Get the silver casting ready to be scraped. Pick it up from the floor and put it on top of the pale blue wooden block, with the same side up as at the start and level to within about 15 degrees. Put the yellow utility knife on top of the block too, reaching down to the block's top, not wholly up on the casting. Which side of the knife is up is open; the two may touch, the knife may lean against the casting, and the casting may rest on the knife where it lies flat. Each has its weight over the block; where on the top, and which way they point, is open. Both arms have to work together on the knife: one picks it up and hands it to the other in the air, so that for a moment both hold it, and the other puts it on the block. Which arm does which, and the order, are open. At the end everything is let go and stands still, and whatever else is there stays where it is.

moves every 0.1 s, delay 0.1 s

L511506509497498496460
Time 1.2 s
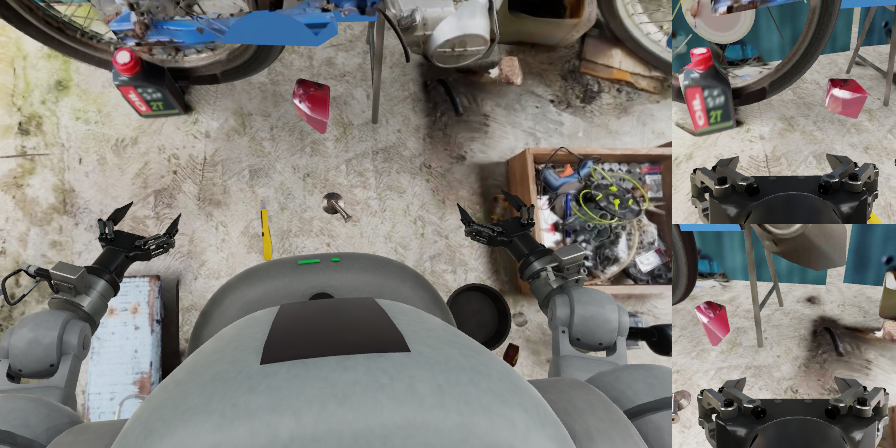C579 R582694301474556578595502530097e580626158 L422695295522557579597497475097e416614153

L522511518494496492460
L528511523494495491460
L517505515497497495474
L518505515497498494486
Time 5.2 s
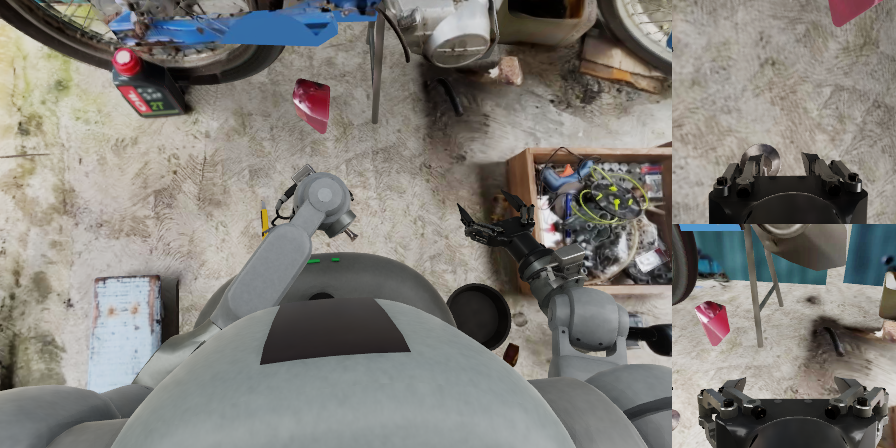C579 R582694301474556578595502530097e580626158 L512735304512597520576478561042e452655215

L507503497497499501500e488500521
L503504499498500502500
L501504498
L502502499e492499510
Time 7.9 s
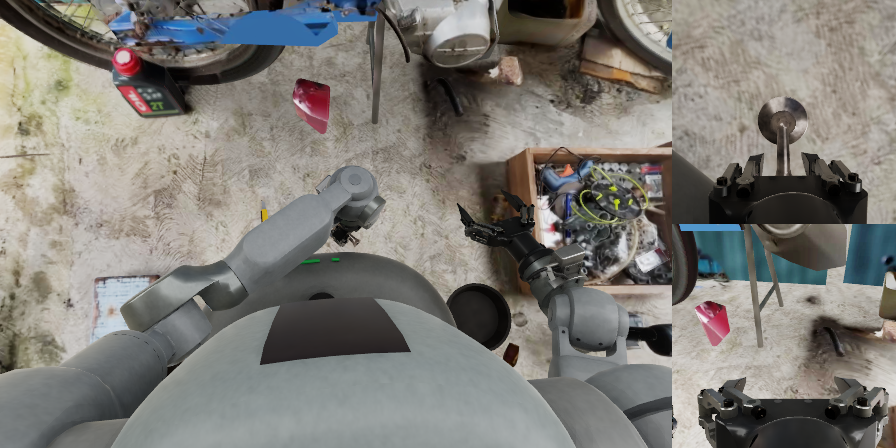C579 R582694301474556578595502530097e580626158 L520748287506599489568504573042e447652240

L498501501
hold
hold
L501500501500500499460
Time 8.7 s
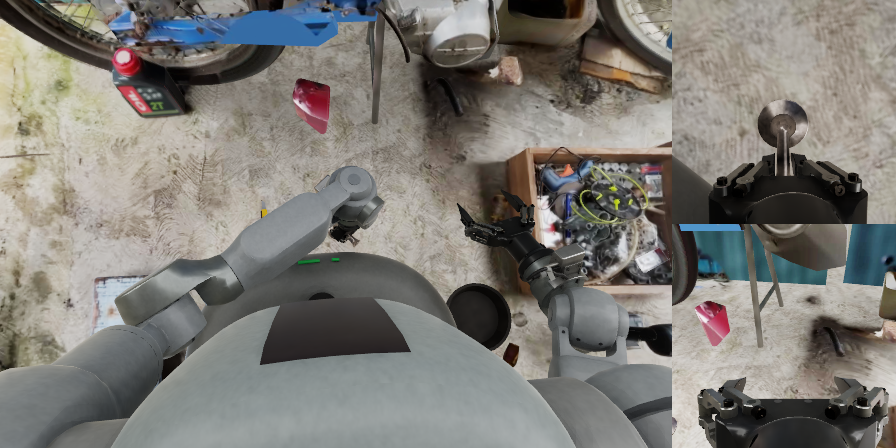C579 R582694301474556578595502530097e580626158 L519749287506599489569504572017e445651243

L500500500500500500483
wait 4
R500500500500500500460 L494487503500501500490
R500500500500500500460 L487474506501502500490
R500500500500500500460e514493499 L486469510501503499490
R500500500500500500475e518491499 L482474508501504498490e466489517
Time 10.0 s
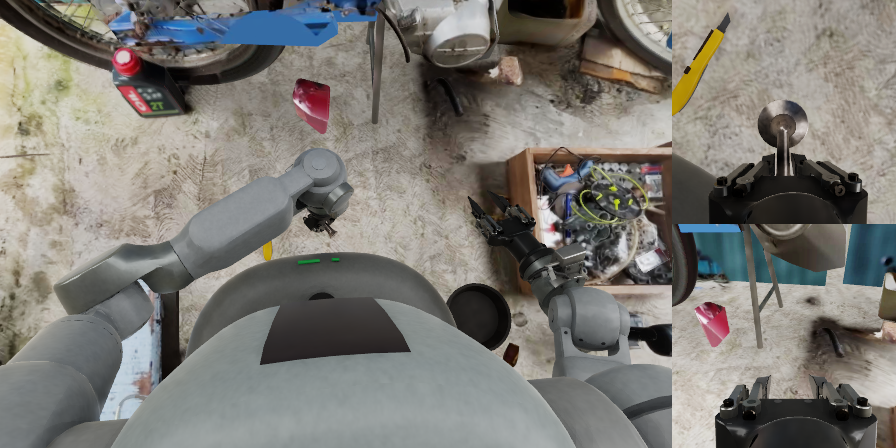C579 R582694302474556578595502530042e585624159 L505736291506599490575502567017e426646248

R477510517494500508500e517512520 L474488501501506498490e466484508
R471509523493498510500 L464489502501506499490e459479509
R481506515496499506500 L478492503502504500490
R481507513496500506500 L481492498501504499490
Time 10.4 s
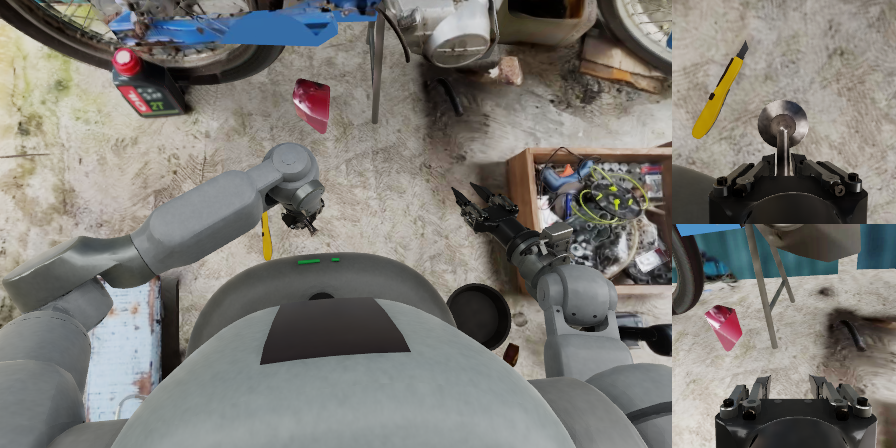C579 R574697308467559574594515530042e589629166 L493732291507599490579501561017e414640250

R474512514493500508500 L475491496501507499490
R469510519493500510500e507517527 L463491497501507500490e464477500
R480507512496500506500e510508517 L480493497501504499490e474480505
R480509506495499504500 L479493497501505499490
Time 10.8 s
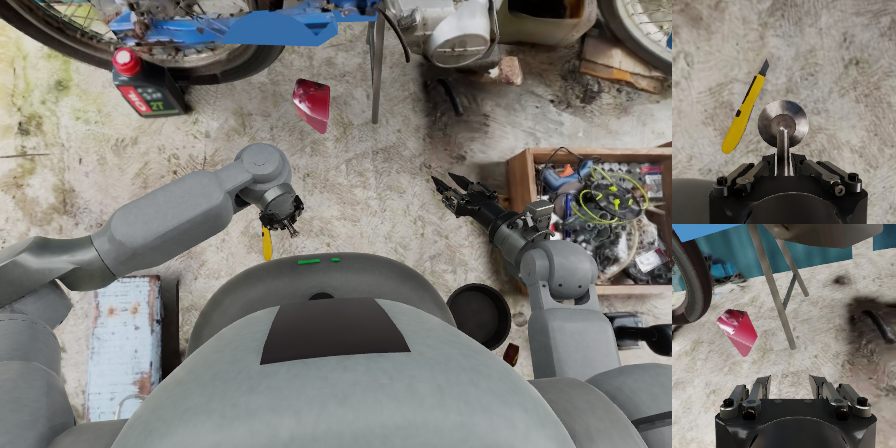C579 R564700314461560569592528528042e590635174 L482729290507599491584499555017e404634248

R472512506493499507500 L475492492501507498490
R465511510494499508500 L464492493501506500490
R477509505495500505500e506505514 L480495494500504500490
R475508501495500505500e509502511 L482495492501505499490
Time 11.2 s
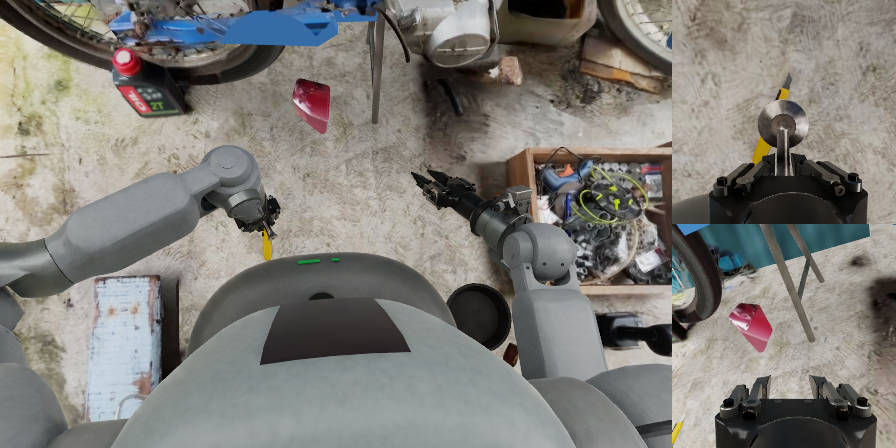C579 R554704317455562564589538526042e589639180 L471726288507599492588498548017e393627246

R471512499493499504500 L475493489501507498490e474476492
R464513500492499506500 L464493487500507500490e471471490
R475508501496500504500e505504511 L479494493500505500490
R476509497496500503500e510501510 L482494491501505499490
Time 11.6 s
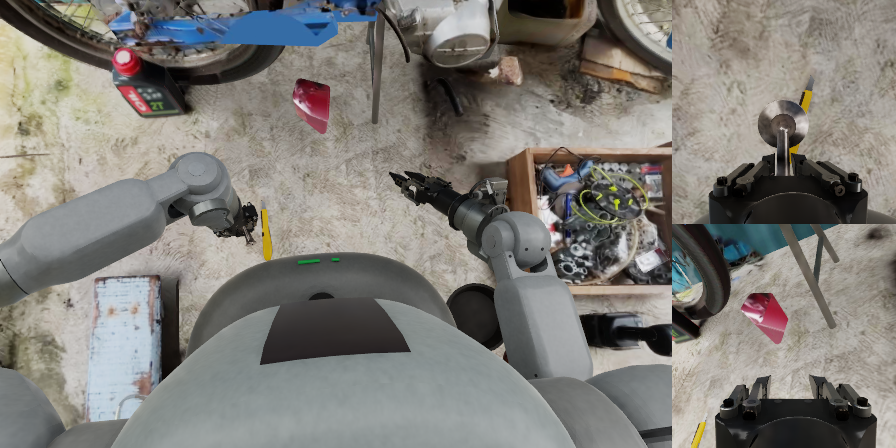C579 R543708317451564559586546522042e590642185 L460724285507599492592497540017e384618243

R471513493493499503500 L476493486501508499490
R465513494492498504500 L466494483500508500490
R477509496495499502500e516499517 L482496488500505500490
R478510493495499500500 L481496487500506500490
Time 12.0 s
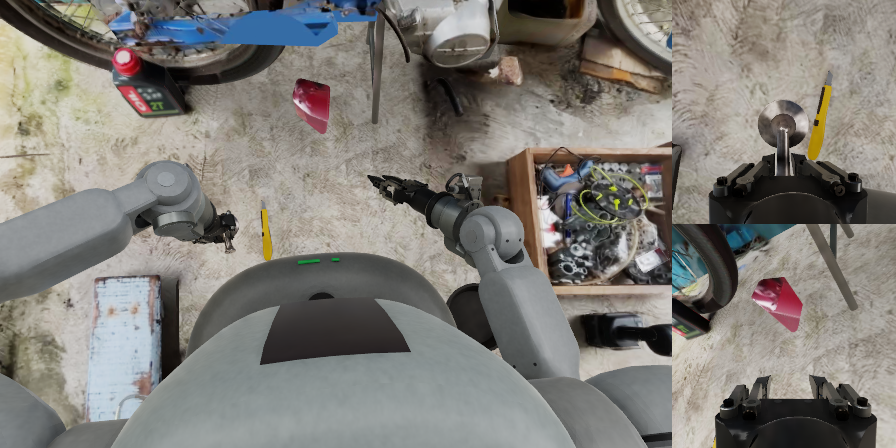C579 R531712316447566553583552518042e593643191 L450721281507599492595496531017e377610238

R472513489493498500500 L477495481500508499490
R464511490493498502500e506504519 L467495479500508501490
R477509492495499500500 L482496485500506500490
R478510490495499499500 L484495484500506500490
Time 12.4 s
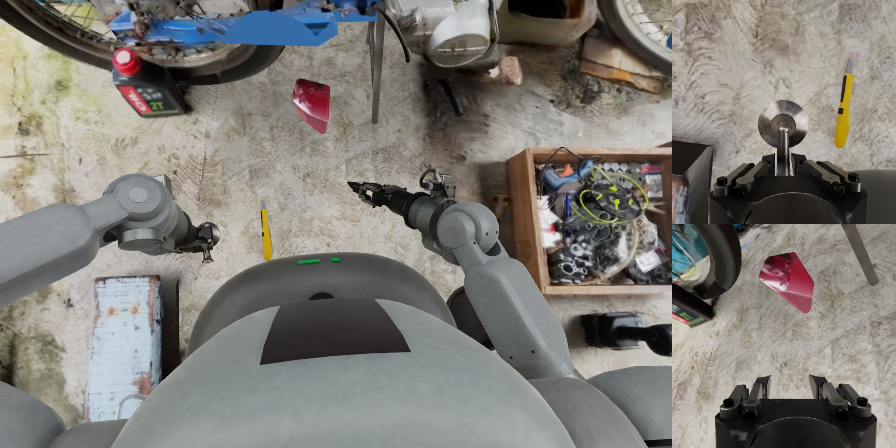C579 R521716313446570546583554514042e596644197 L440720275506599492598496521017e372601232

R471511488494499499500e502504517 L479494479500508500490
R464511486493498499500e501505522 L472495475500509500490
R478509490495498499500 L483497483500506500490
R478509489495498498500 L483496481499506501490
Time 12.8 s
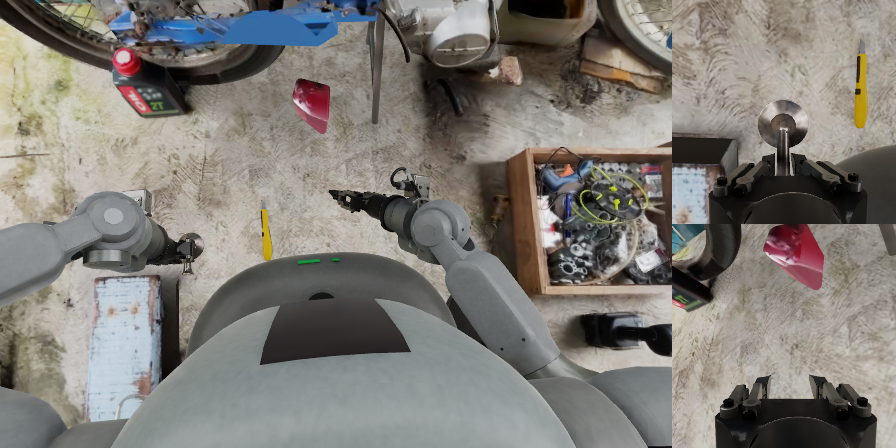C579 R510720309447575540584554510042e596646203 L431718268505600492599496511017e368592227

R474512486493498496500e493507518 L481495477500509500490
R464510484493497497500e492508523 L474495472499509501490
R477508489496498497500 L485496480499506500490
R477509487495498496500 L487496480500507500490
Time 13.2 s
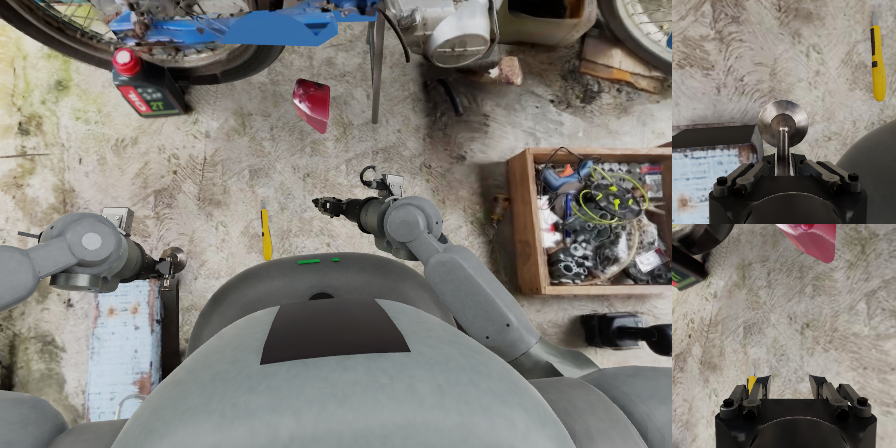C579 R501724304450581532586550508042e593648210 L422716260503600492600497500017e365582223

R473512484493498494500e485508521 L482496474500509500490
R465510483493497494500e481510526 L477495467498510501490
R477507488496497495500 L486497479499506501490
R478507488495497495500 L489497478499506501490
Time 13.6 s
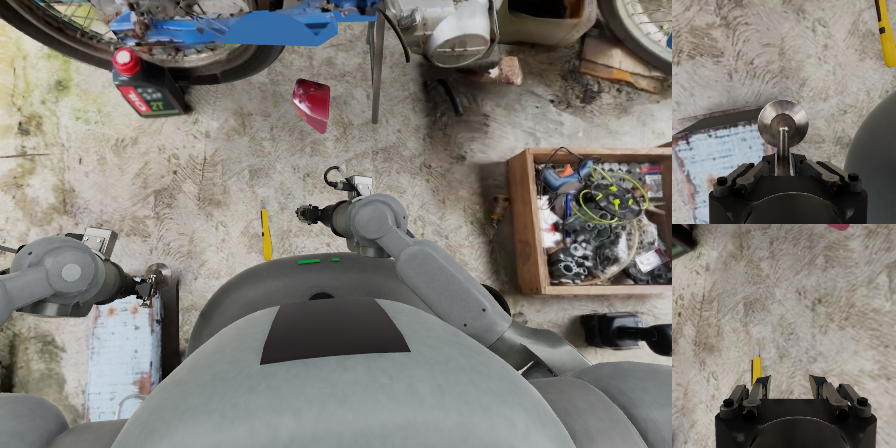C579 R491728299457587524590543506042e586651217 L414714251501600492599498487017e364573219

R477511485494497492500e477507522 L486496472500510501490
R469510483493497491500e472507526 L480496466499511501490
R479507487496497494500 L489497477498506500490
R480507489496497495500 L490498477499506501490
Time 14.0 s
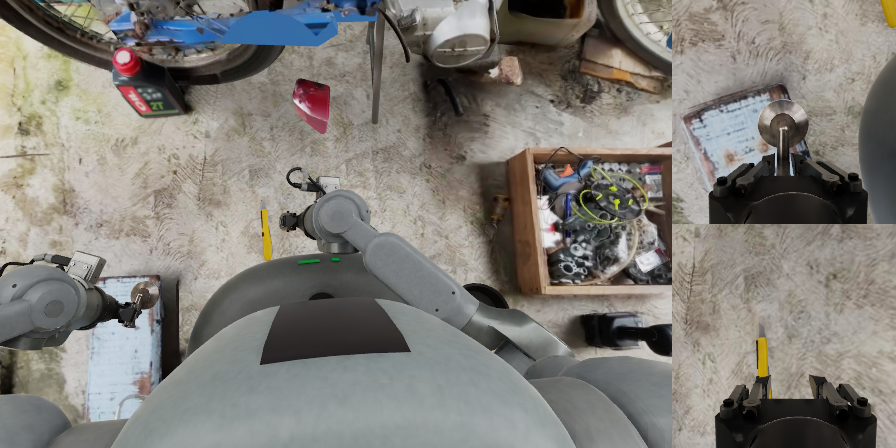C579 R483732293466593515594533506042e578654225 L408713242499600492597499475017e364565217

R483512487495497491500e476502524 L488499471500510502490
R476509487495496491500e475501530 L485499464498510502490
R484506491497496493500 L492499475499507501490
R488507491497498495500 L494502481499506501490
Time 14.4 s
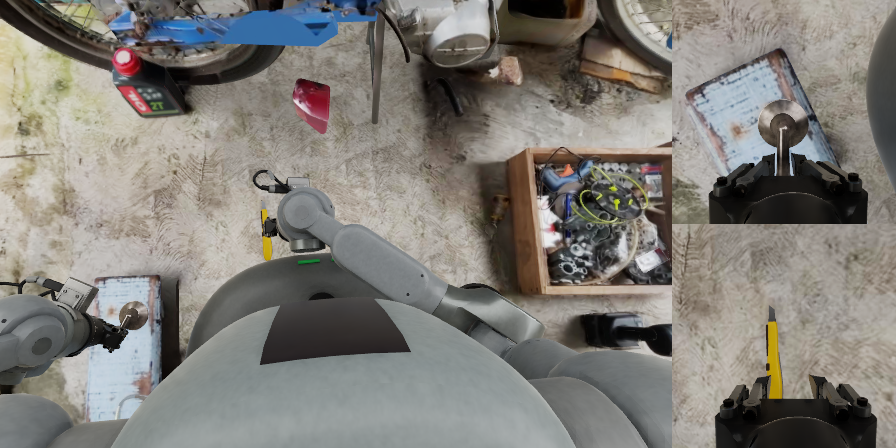C579 R476736289477597507597523508042e569655233 L402713232495600492593502463017e364560216

R491507493497498495500e489497522 L495504482499506501490
R490506494497498495500e492495528 L495505482499505501490
R495506498499498495500 L496504485499504501490
R495506495499498496500 L497503488500503501490
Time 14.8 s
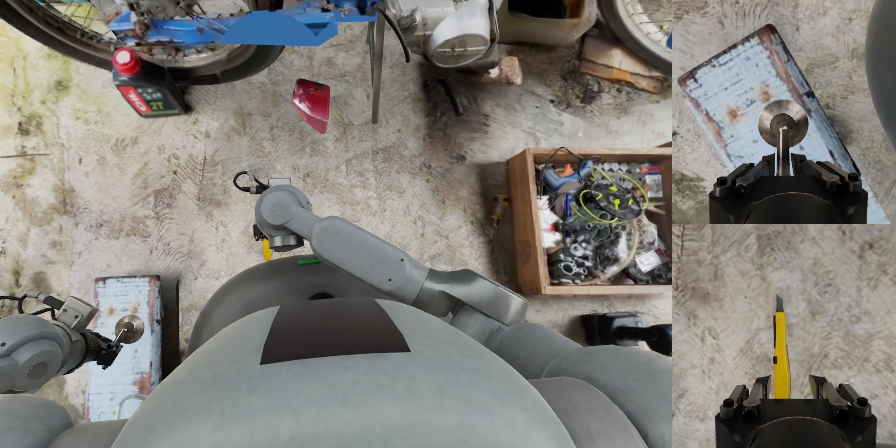C579 R473738286483599503598516509042e564654241 L400714226493599492589503455017e364559216

R495504495498499497500e497495519 L498503491500503500490
R495502498e500493525 L498503490499503500490
R500503501500498497500 L498503492
R501506496499498496500 L499503491500502500490
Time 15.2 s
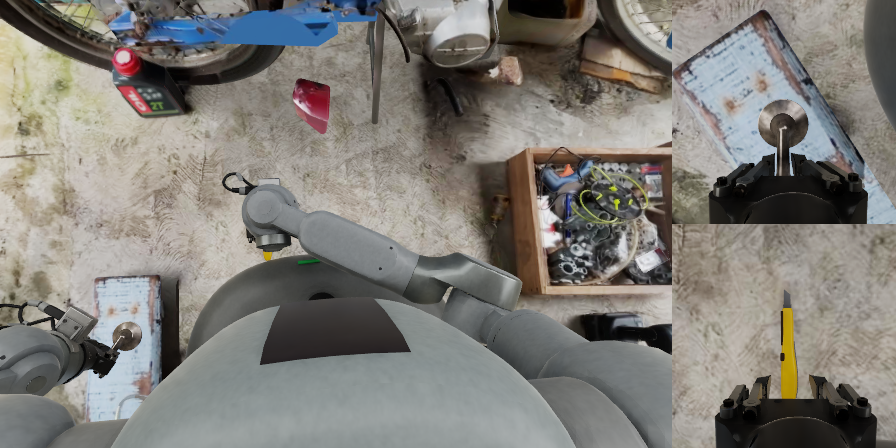C579 R471739285487599501599513510042e562652247 L398715223492599492587504452017e364559216

R496504497499499497500e496494519 L498502492500503501490
R496501499e500494518 L499501494
R501501503 L501501497
R502502499 L501501498
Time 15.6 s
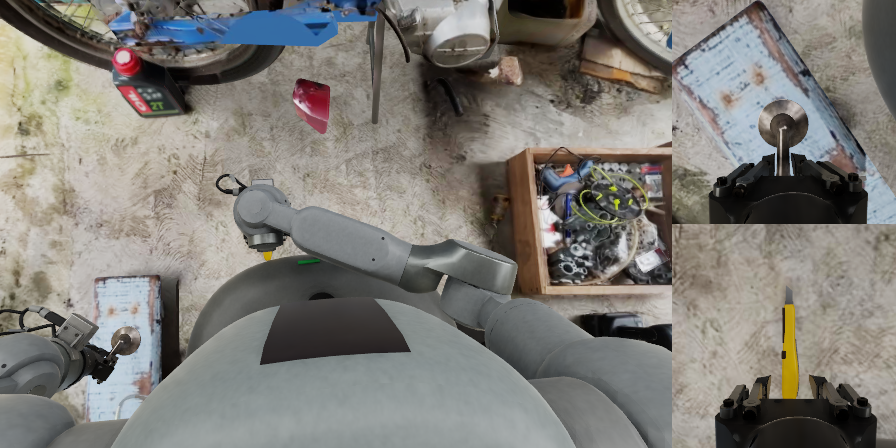C579 R469740284489599500599511511042e561651252 L397715221491599493586505449017e364560217

R502501500 L501500498
hold
hold
hold
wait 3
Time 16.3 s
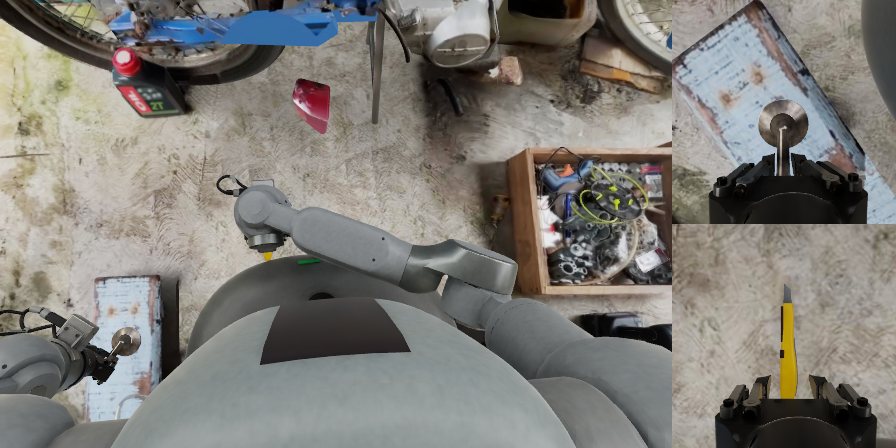C579 R470741284490599500599510511042e561651252 L398715220491599493586504449018e364560217

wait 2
R500503500 L500502500
R499506500 L501503500
R499507501e502493516 L500504500
R498506501e503491521 L499504499
R501507504 L499504499
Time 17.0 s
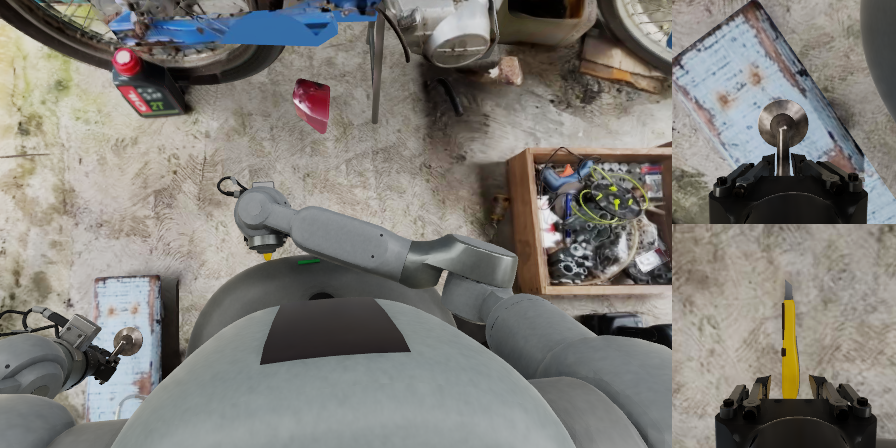C579 R469742284489599499599511511042e561650255 L398716220491599492586504449018e364561217

R501508500 L500503500
R499507500e500494512 L500503501
R497506501e499493515 L499504500
R500506503 L499504500
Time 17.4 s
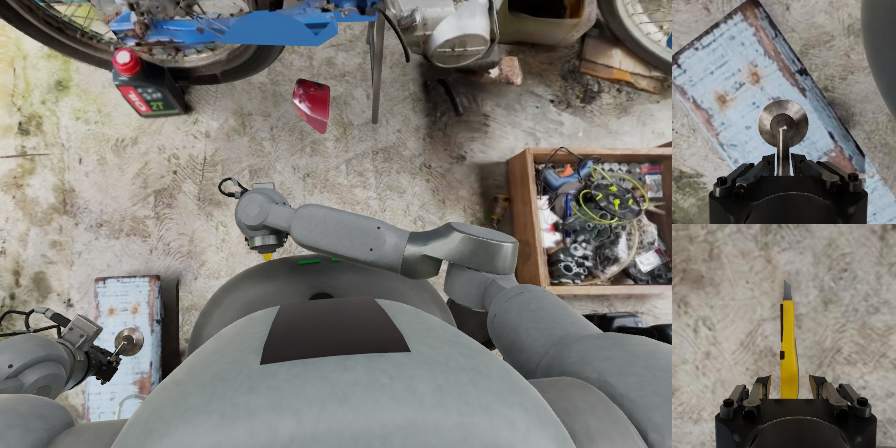C579 R469745284490599499599510511042e561648259 L398718220491599492586504449018e364562217

R500508500 L499504500
R497507500 L500504500
R497506501e497496508 L500504500
R497506500e498495509 L499503500
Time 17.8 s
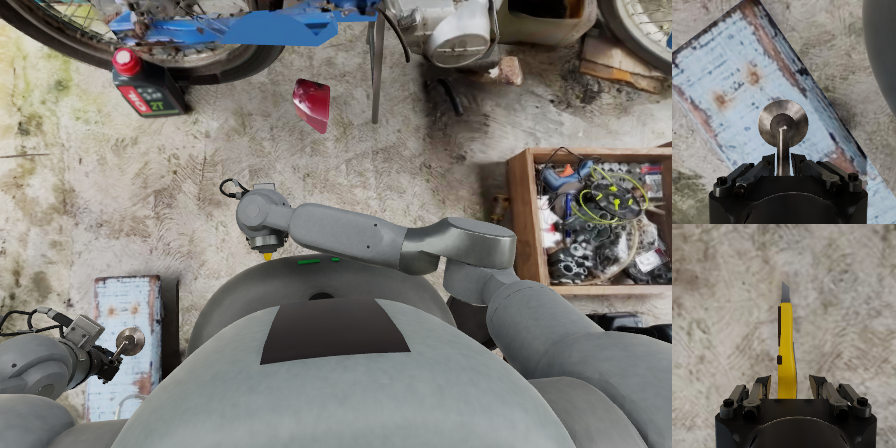C579 R469748284490599499599510511042e560647261 L398719220491599492586504449018e364564217

R499506502 L499504500
R498506500 L500504500
R498503500 L500504500
R498501500 L499504500
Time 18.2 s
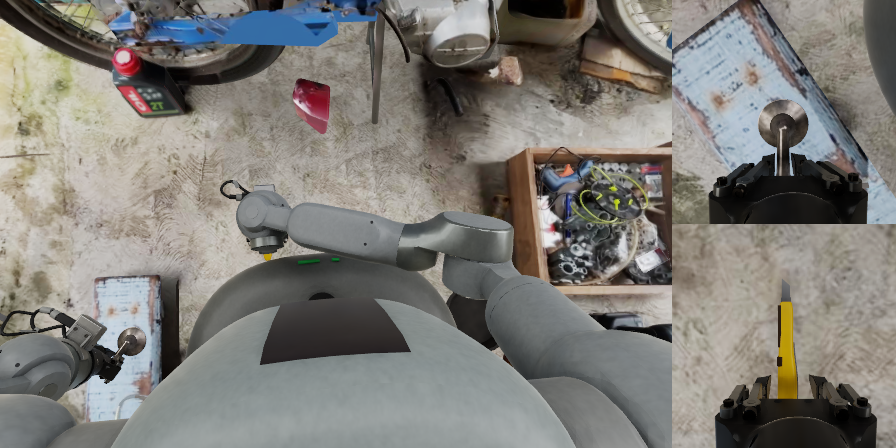C579 R469751284490600499599510511042e560646263 L398720220491599492586504449018e364565217

R500500500 L500500500
L500500500
hold
hold
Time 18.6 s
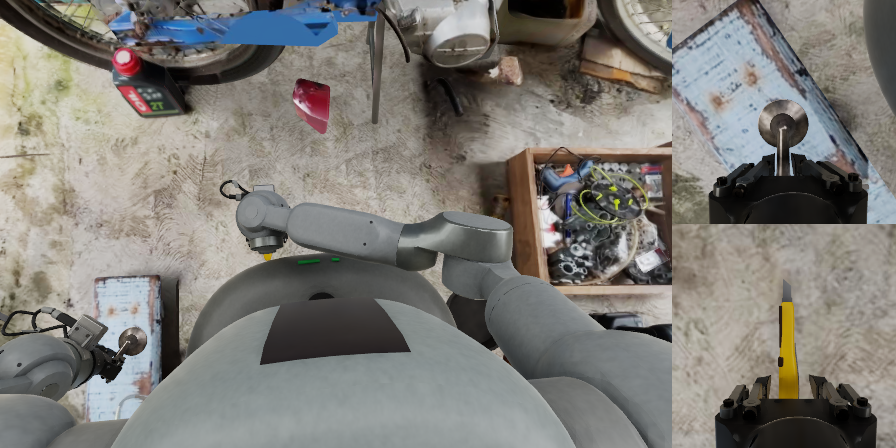C579 R469751284490599499599510511042e559646263 L398721220491599492586504449018e364566217

hold
R500500500500500500460 L499500500500500500525
R500500500500500500460 L499500500500500500525
R499500500500500500470 L500500500500500500521
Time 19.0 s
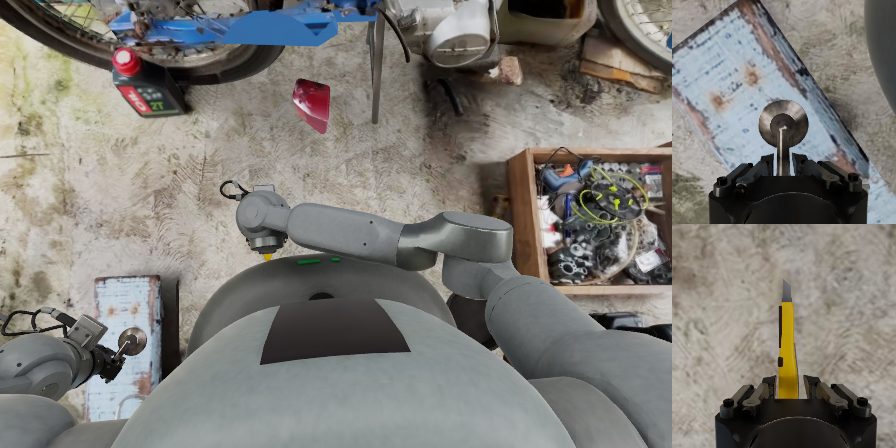C579 R469751285490599500599510511025e559646263 L398721220491599493586504449028e364566217

R499500500500500500480 L500500500500500500507
R499500500500500500479
R500500500500500500479
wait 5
R499481500501496501490 L502480505
R498463501502492502490 L505459510500501499500
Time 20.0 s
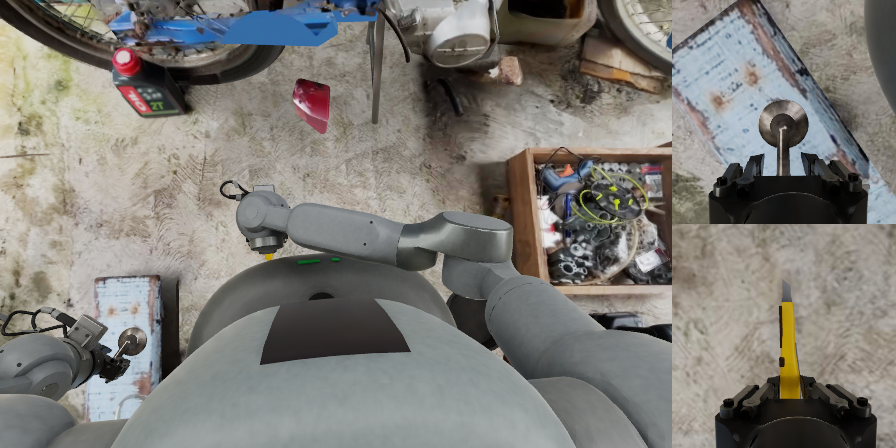C579 R469750284490600500599510512021e560645264 L398719220490599492586504449041e364564217

R493459503504487504490 L510459528501505498500
R492465504505483504490 L515469541502508496500
R495473503504484503490e510483525 L515479545503508496500
R494477503504487503490e508480527 L509484540503508497500
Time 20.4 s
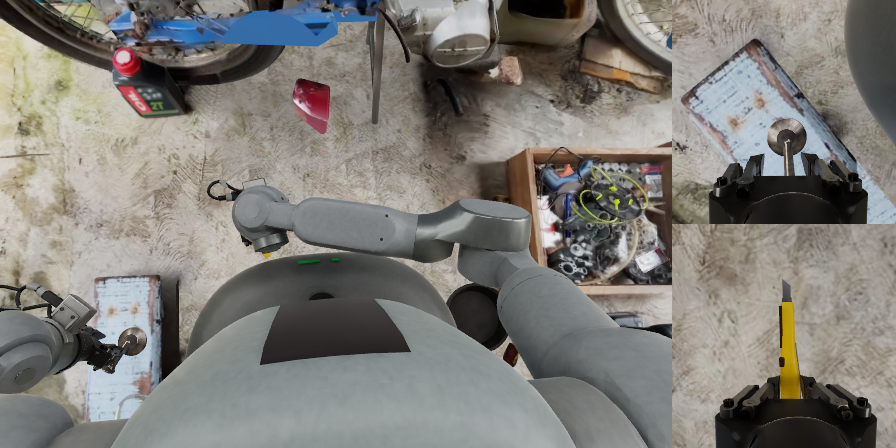C579 R467736285486599502594513531021e565642268 L402706230493600493582502443041e365553215

R496479504504487503490 L511487537503508496500e501496504
R495480500503486503490 L509488537503509496500e500496506
R494479503504487503490 L510489535502511496500
R493480503504488503490e500476527 L508489533502510497500
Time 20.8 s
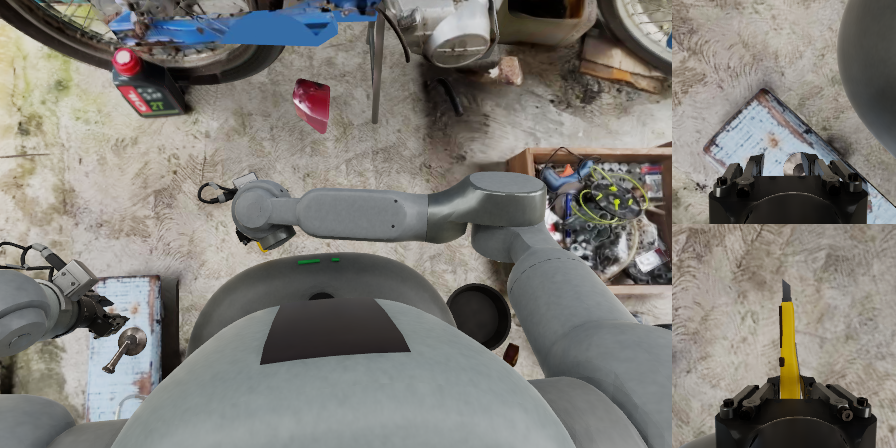C579 R465727286481598504586514549021e568635277 L406700245499600496573499432041e365551216

R492480503504487503490e499471531 L510489534503510496500
R494480505505486502490 L511489536503511495500
R494482501503487502490 L509490533502510496500
R492479503503486502490e497471524 L510490534503512495500
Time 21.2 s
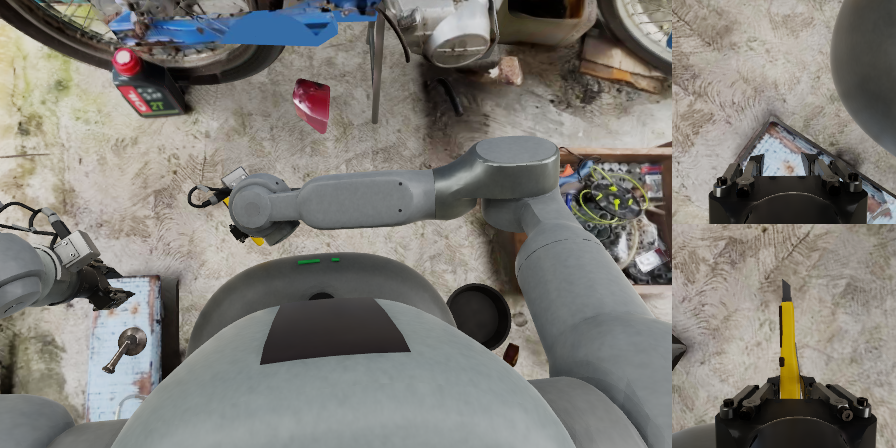C579 R462720288477597506575514565021e568626286 L411696257504600498561496421041e365552216

R490475506505484503490e495464529 L513489535503514494500e499504507
R493481504504488502490 L508491526503509496500e500502507
R493483499503488502490 L508492525503510496500
R489477502504484503490e494466521 L512490527502514494500
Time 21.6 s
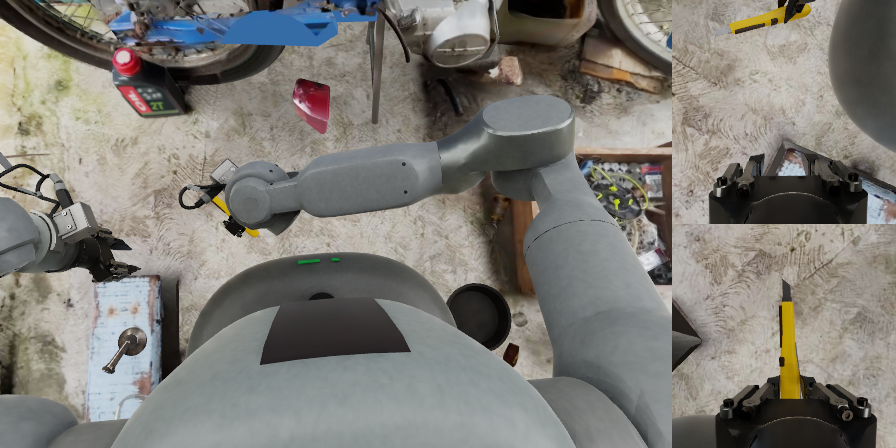C579 R459712290472596506561513578021e567615295 L415692268511599500546495412041e365555217

R491481504503489503490e491463521 L508491525503509496500
R492482505504488502490 L508492524503509496500
R491479500504483502490 L514490526503514494500
R486471505506481504490e490456517 L514487532504515493500
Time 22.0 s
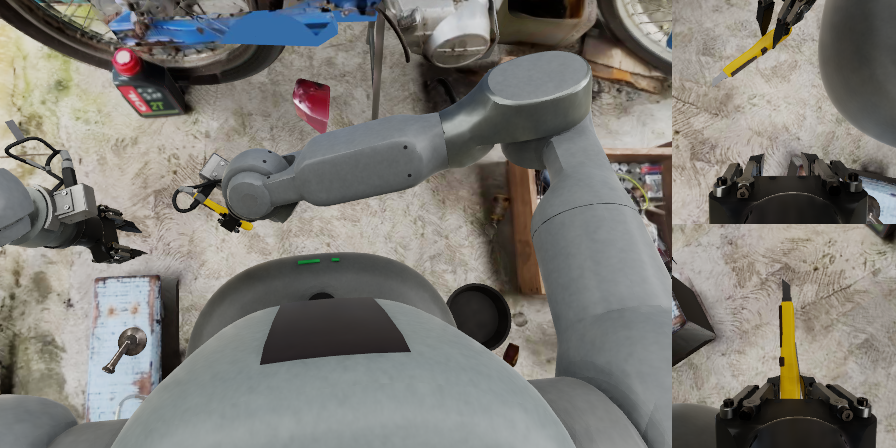C579 R456704291467594505544511589021e565603301 L420689277519598500529494405041e364561217

R487471505506481504490e487450517 L513487530504516493500
R494484503504489502490 L514488529504516493500
R499497499501497500490 L515488528503515493500
R501501496e488480505 L516488526504515493500
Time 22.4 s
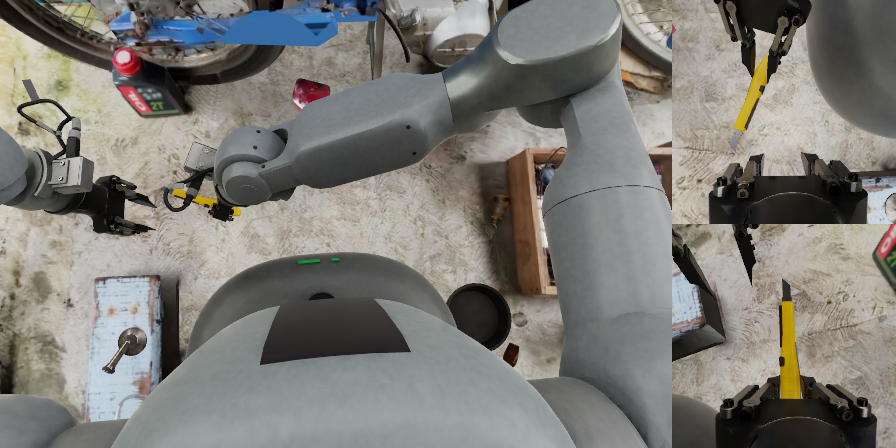C579 R452695294463593504525506597021e562589306 L426684287529596497504496400041e364573218

R499500497e486474506 L516488525504515493500
L517493519503515494500e507539509
R501501497 L519498517503513494500e509537511
L516508510502507496500
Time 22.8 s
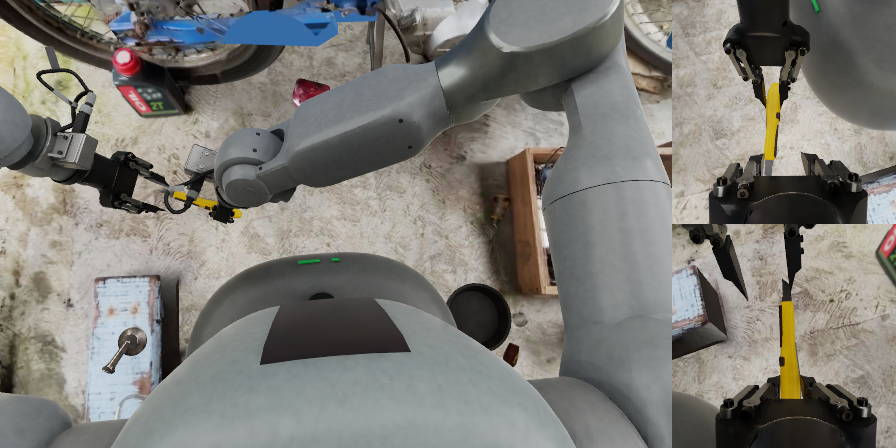C579 R452695293463593504525506597021e558584307 L432681294536593494483500401041e366586221

Re492486502 L510514505
Re490484502 L509515500500501499500
L507512501
R500500498 L505510501
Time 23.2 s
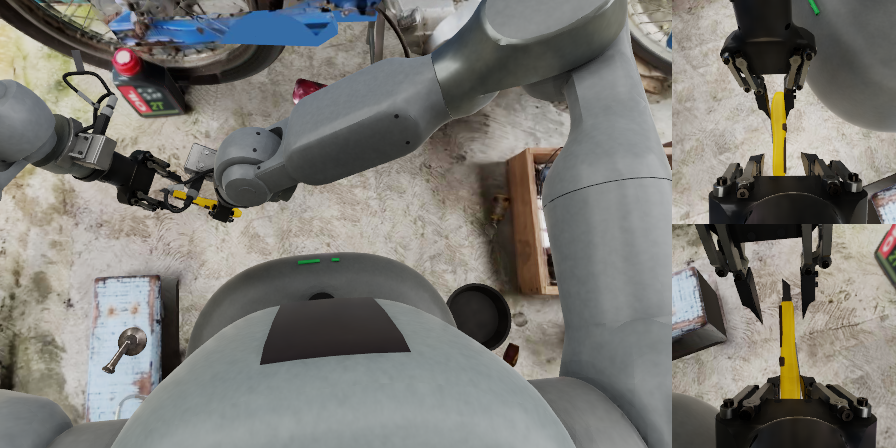C579 R452695294463593504525506597021e556580308 L438686296539592493476503403041e368595223

R499499498 L504508501
L504507500e500498504
L504506500e499497504
Re495493501 L501505501
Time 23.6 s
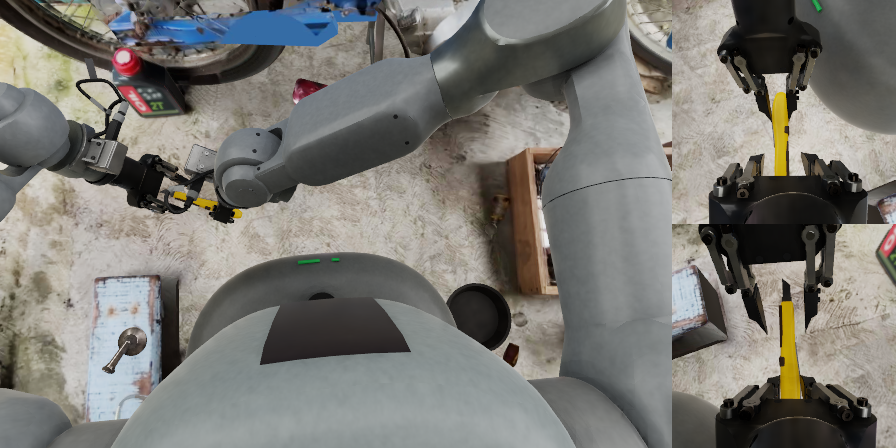C579 R452695293463593504525506597021e556579308 L440690296539592493476503403041e369597224

Re495493501 L501506502
L502504501
L502501501
hold
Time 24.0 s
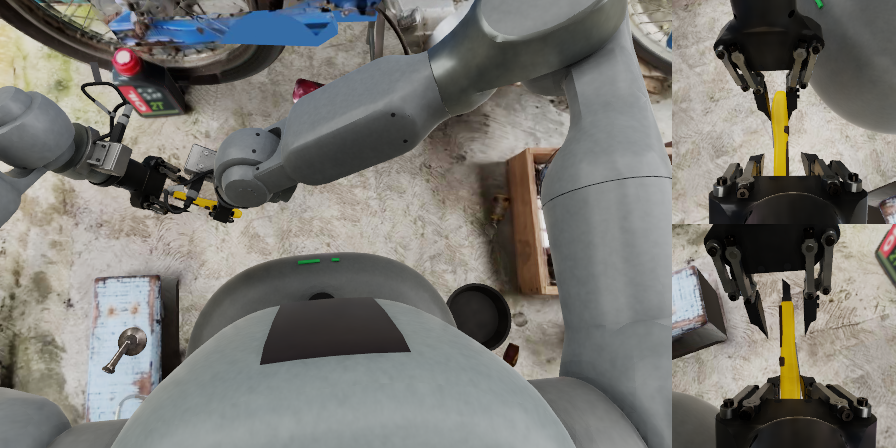C579 R452695293463593504525506597021e555578308 L440692296539592493476503403041e369597225

hold
hold
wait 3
L500500500500500500460
L500500500500500500460
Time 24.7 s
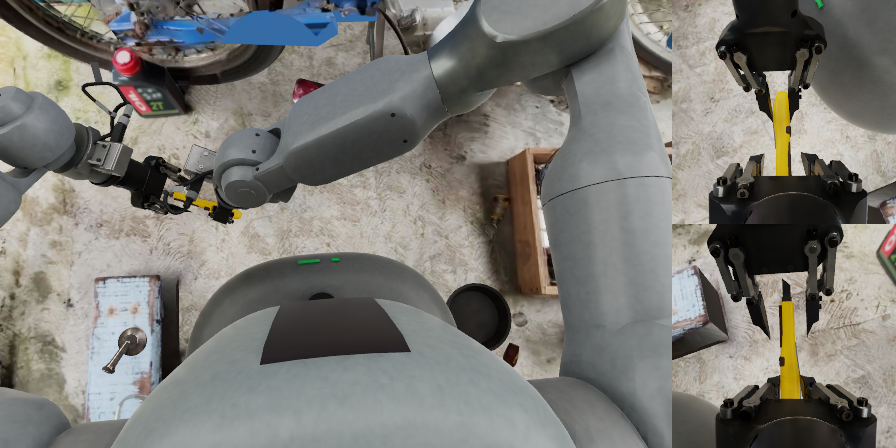C579 R451695293463593504525506597021e555578308 L440692296539592493476503403036e369597225

L500500500500500500470
L500500500500500500483
L500500500500500500483
L500500500500500500483
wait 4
R500500500500500500525
R500500500500500500525
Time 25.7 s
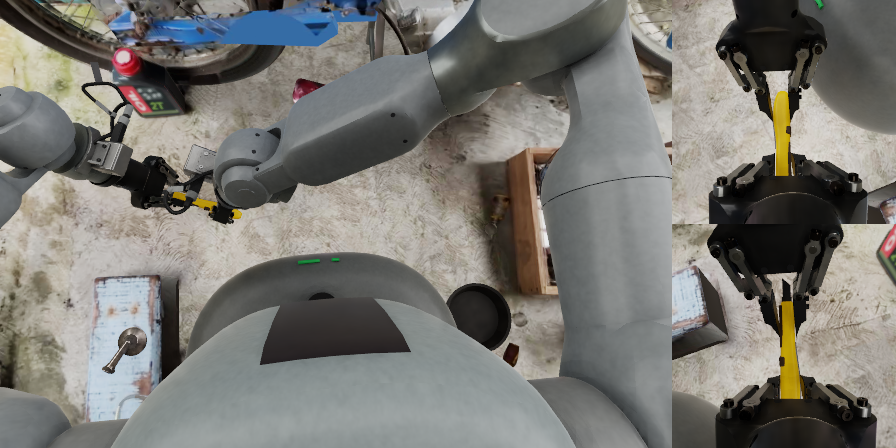C579 R451695293463593504525506597022e555578308 L440692296539592493476503403017e369597225

R500500500500500500521
R500500500500500500506
hold
hold
